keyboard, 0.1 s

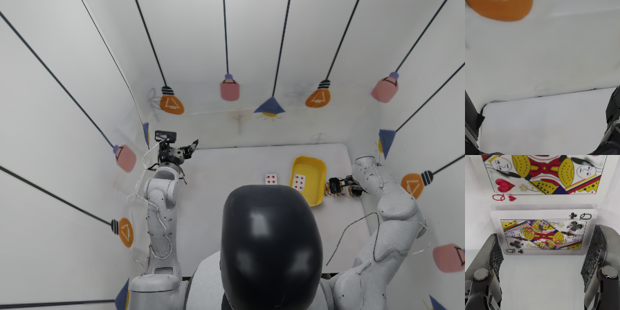R 540 1243 446, 13 99 2, 0 -2 100, 77. L -221 919 536, 12 26 96, 99 -2 -12, 120. Camera 1258, -2 89 45, 100 2 0

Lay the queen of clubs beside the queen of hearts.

R> s1 z15
